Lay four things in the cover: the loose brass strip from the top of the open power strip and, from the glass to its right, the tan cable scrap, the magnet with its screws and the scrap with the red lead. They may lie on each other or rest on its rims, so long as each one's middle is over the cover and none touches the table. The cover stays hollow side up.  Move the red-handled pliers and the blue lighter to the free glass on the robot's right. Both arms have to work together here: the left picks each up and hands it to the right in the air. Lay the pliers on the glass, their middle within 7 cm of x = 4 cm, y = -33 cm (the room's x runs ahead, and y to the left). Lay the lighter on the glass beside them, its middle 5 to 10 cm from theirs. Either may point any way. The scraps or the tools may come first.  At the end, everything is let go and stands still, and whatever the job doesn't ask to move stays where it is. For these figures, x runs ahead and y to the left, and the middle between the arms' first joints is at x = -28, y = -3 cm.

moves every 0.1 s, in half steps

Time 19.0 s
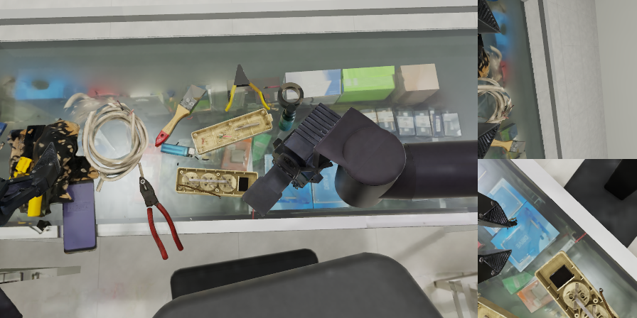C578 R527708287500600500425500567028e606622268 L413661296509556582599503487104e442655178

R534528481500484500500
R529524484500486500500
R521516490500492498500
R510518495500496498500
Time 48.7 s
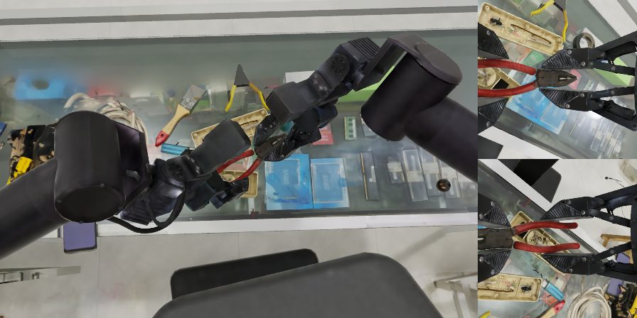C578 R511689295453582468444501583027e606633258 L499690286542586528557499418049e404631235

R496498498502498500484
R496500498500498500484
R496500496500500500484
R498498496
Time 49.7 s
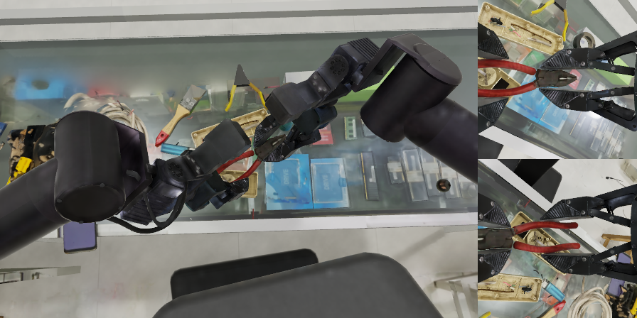C578 R511690295453582468444501583027e606633258 L499690286542586528557499418050e404630236

L500498500500500500518
L494488498500500500515
L485478493500500500506e480472504
R522502504500502500490 L462474501502510500500e456450499
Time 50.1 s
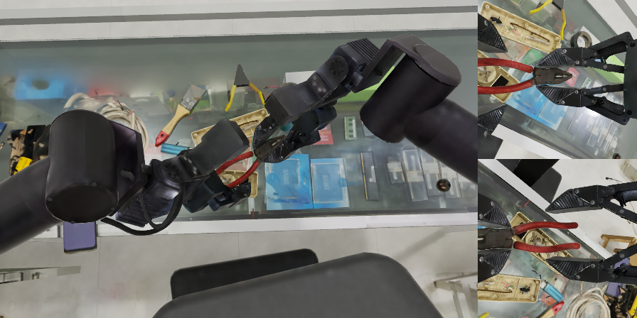C578 R511689294453582468444500583027e607633257 L498686285544586527555498417065e401627235

R544506505500506500490 L441476509502520500500
R565510509500510498490 L438488521504520502500
R574512508500510500490 L444502522504518502500
R576512508500510500490 L453508516502518500500
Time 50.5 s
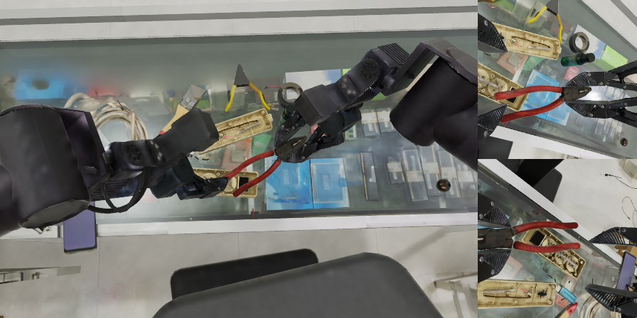C578 R523691295450582470448500586027e614629252 L489683289549584522541499409065e393617233

R578514508500512498490 L453512516500518500500
R578512508500512498490 L454516518500516502500
R578512506500512498490 L454516520500516502500
R556510506500508498490 L467512513500510500500
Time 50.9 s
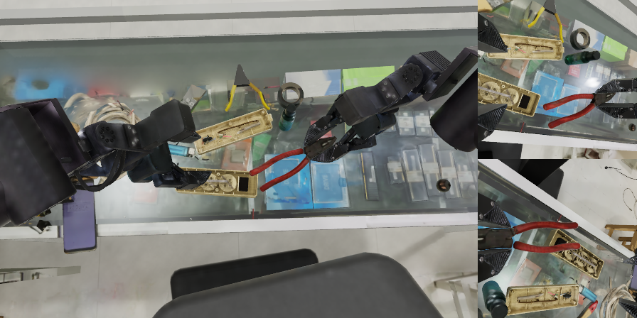C578 R537693296449582474455500589027e622623246 L483685292553584516529499404065e389611230

R558510505500508498490 L465514515500510500500
R566510507500510500490 L465518515500516500500
R583514511500512498490 L456522521500514502500
R558510507500508498490 L467516513498508500500
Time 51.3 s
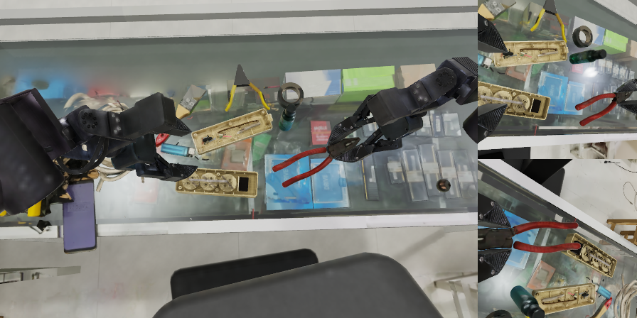C578 R549695297447582477460500592027e628618242 L477687295555583510518500402065e387609229

R558510505500508498490e516486479 L469518514498510500500
R564510505500510500490e518482477 L465524515500516500500
R582514508500512498490 L460528519500516500500
R558510505500508498490 L471522514498510500500
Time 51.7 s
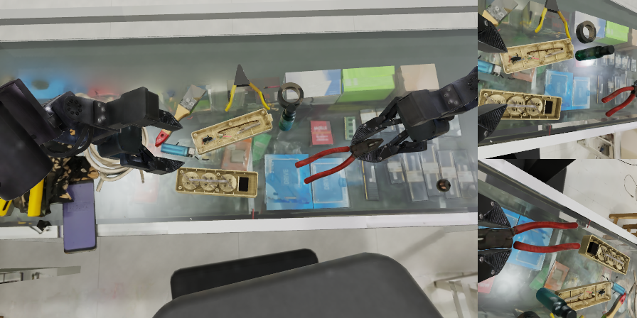C578 R559697297446581480465500594027e631614239 L472690298557582504508500400065e387609229

R556514504500508498490 L475528514498510500500
R564518505500510498490 L473536514500516500500
R582524508500512496490 L467544515500516500500
R556516506500508498490 L475532508498510502500
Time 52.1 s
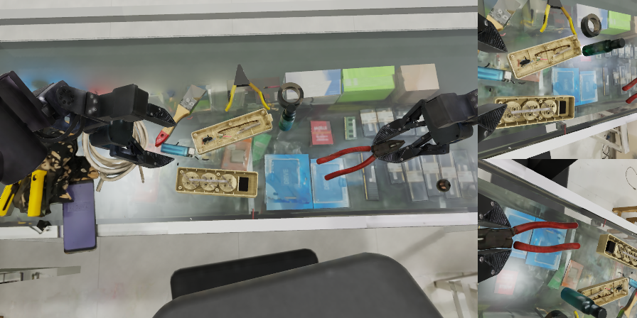C578 R572700298445582483471500596027e633611237 L467696301558581498496500400065e390612232

R542530505498508498490 L482538505498508502500
R532540505500508500490 L486540505498510500500
R532544503500508500490 L484544503498508502500
R526536500500506500490 L488536501498506502500e516526505
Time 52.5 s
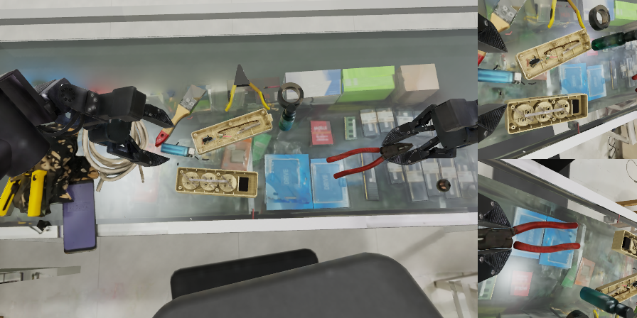C578 R578707299444582486475500597027e632614236 L465702302558582494490500401065e392614235

R520526502 L492526499e512522501
R512522501500504498490 L496522500498502500500
R506520502 L494520500
R502520502e490522497 L494518500500502500500
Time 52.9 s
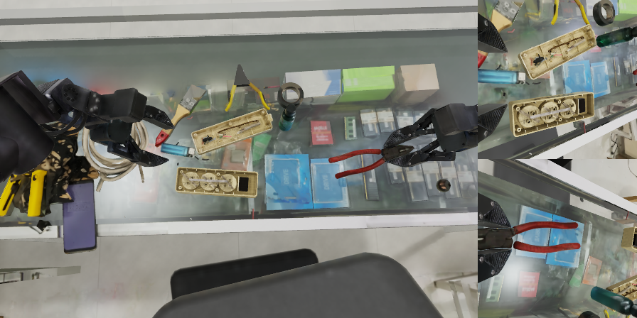C578 R580712299445582487478500597027e630617236 L464706303557581492486500401065e395618236

R502516500e490520497 L494516498
R502510504 L492516495
R506510504 L494516498
R504512504500502500490 L494516498498502502500
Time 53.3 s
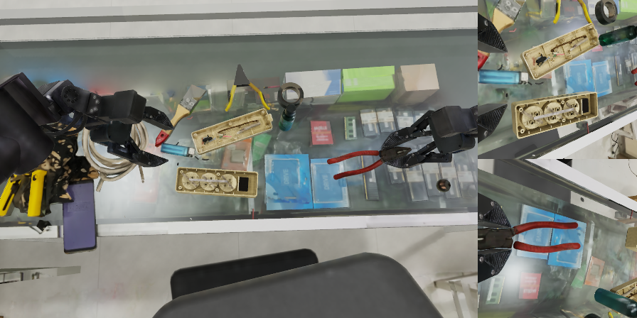C578 R580715299444582487478500598027e629620236 L463708303557581491485500401065e395618236

R504512502 L494514498
R504508500 L494510498
L494508498
L496506498
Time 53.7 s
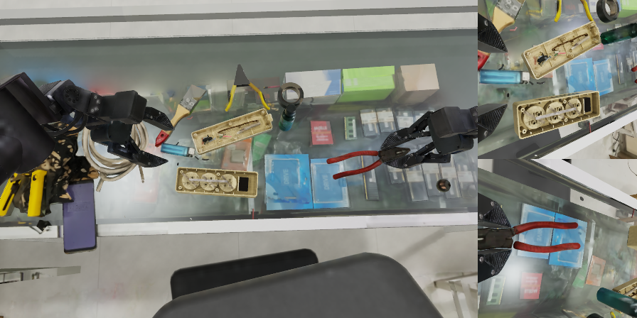C578 R580716299444582488479500598027e628621236 L463709303557581491485500401065e396619237

L496506496
L496506496
L496506496
L496504498
L496502500
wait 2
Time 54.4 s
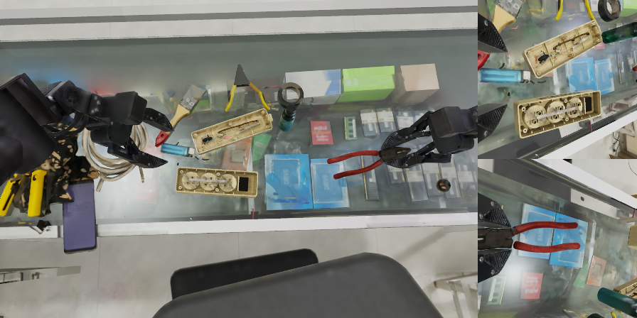C578 R580716299444582488479500598027e628621236 L463709303557582491485499401065e396619237

R500500500500500500516 L498500500500500500471
R500500500500500500516 L500500500500500500471
R504484500500502500513 L500506502500502500478
R508470501500502500505 L502512502500504500492
